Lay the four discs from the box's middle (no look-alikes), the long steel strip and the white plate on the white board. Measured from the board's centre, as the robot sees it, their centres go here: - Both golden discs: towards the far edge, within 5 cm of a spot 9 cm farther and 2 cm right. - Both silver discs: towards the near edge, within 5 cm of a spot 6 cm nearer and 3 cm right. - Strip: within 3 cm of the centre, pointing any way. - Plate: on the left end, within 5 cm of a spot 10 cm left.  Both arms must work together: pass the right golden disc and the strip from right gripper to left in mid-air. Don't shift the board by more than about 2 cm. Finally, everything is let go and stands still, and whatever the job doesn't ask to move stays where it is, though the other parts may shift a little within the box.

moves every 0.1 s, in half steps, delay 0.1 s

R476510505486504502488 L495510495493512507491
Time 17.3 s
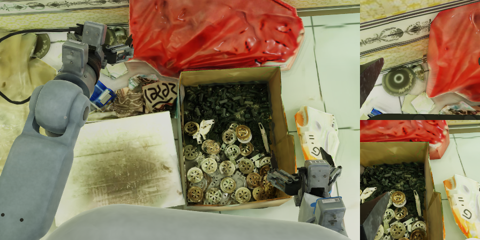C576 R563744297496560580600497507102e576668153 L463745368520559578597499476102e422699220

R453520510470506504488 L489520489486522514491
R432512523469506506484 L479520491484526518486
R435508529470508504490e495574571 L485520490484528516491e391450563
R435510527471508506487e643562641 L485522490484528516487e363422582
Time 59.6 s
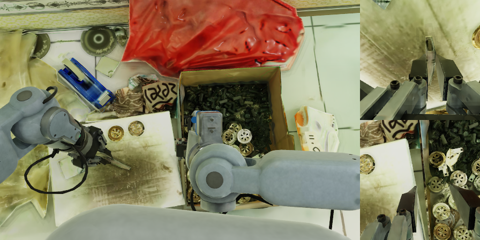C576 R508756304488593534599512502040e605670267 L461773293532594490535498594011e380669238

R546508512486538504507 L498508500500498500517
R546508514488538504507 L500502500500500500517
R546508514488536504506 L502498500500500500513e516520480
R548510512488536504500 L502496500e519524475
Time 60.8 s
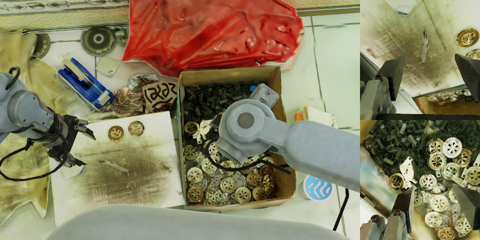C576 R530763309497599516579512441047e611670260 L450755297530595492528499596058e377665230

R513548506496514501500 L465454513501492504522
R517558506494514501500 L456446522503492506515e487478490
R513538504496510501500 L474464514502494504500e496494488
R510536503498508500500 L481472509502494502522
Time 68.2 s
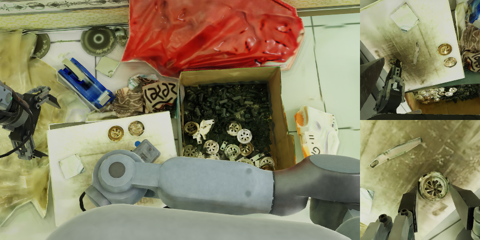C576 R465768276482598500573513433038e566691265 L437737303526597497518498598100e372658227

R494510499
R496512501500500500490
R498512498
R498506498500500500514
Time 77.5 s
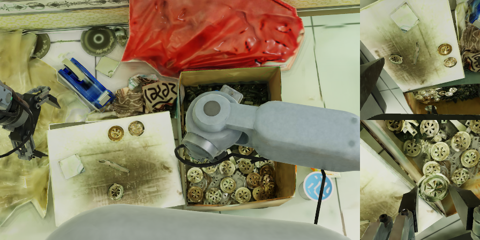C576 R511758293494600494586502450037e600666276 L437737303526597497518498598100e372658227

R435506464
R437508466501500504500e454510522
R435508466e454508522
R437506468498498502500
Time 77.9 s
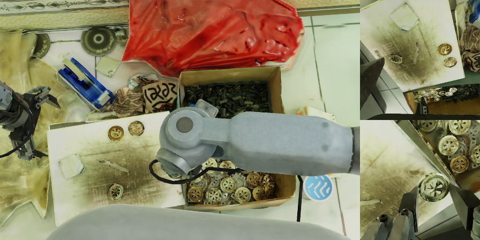C576 R497759286491599494586505449037e590670280 L437737303526597497518498598100e372658227

R438506470499498504500
R440512470
R440516470501500504500
R446514471
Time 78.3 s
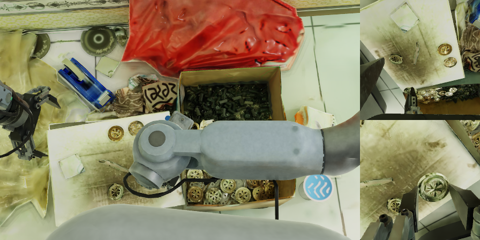C576 R483760280488599494586508450037e581674281 L437737303526597497518498598100e372658227

R467526482
R477530493
R487532496
R487526496
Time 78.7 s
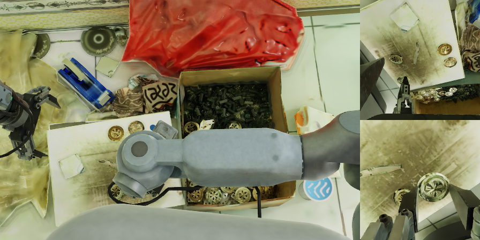C576 R479765279487599494586508450037e576677280 L437737303526597497518498598100e372658227

R491520495
R492516497
R492516497
R494510497
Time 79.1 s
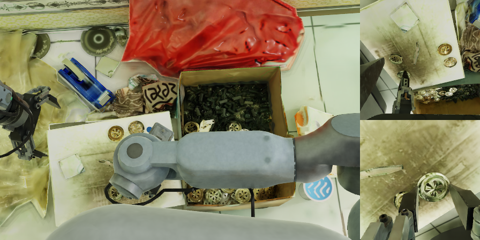C576 R477768278488599494586508450037e574678279 L437737303526597497518498598100e372658227

R498512496
R498514496
R498514496
R498506496498498500514
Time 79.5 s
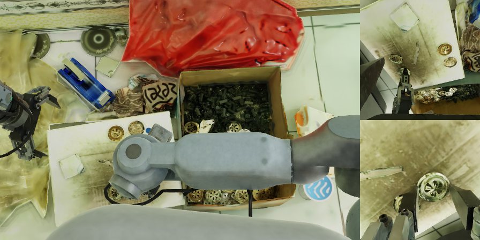C576 R477771278488599494586508450037e573679279 L437737303526597497518498598100e372658227

R498502496498498500513
R498502496500500500509
hold
hold
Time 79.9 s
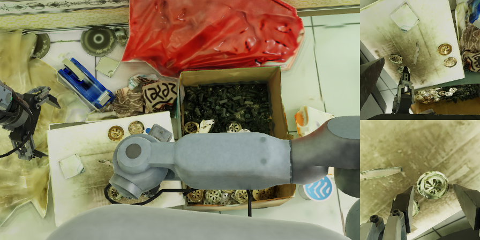C576 R477771278488599493586507450049e573679279 L437737303526597497518498598100e372658227

hold
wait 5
R510458501502498502509
R520416501502498502509
R543402508510494503520
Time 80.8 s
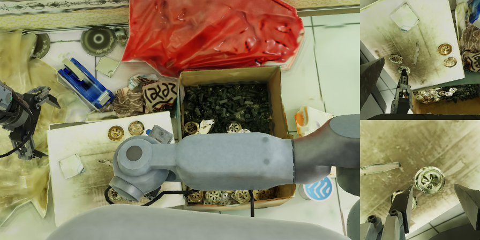C576 R478766277488599494587507451053e576677280 L437737303526597497518498598100e372658227

R560410512517490506516
R578418508521486505524
R579418506521484505517
R579418504521484503525
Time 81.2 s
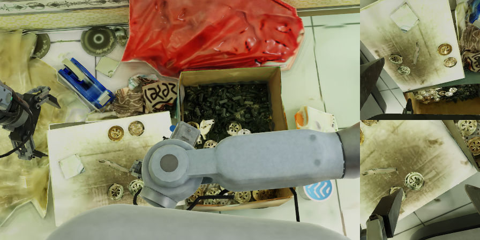C576 R491749280485599505589516458078e590668282 L437737303526597497518498598100e372658227

R577420504521486503517
R546450500512492502511
R516480496
hold
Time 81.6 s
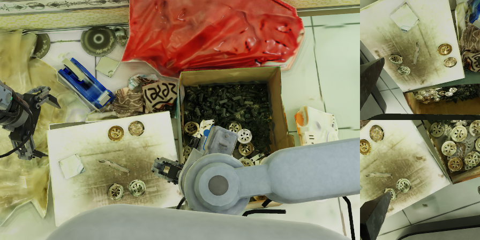C576 R502737280482597514592522467099e603658280 L437737303526597497518498598100e372658227

hold
hold
hold
hold
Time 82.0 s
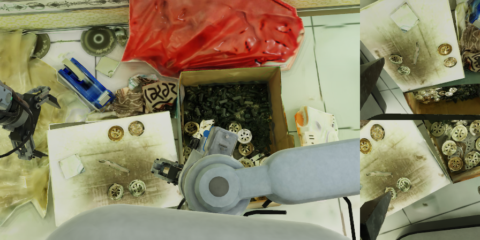C576 R502737280482597514592522467099e604658280 L437737303526597497518498598100e372658227

hold
hold
hold
hold
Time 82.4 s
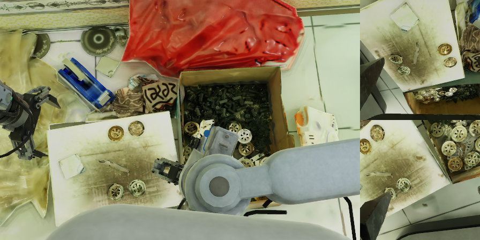C576 R502737280482597514592522467099e604658280 L437737303526597497518498598100e372658227

hold
hold
hold
hold
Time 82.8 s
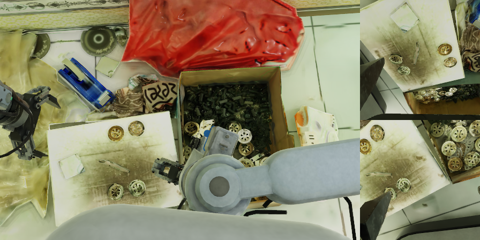C576 R502737280482597514592522467099e604658280 L437737303526597497518498598100e372658227

done
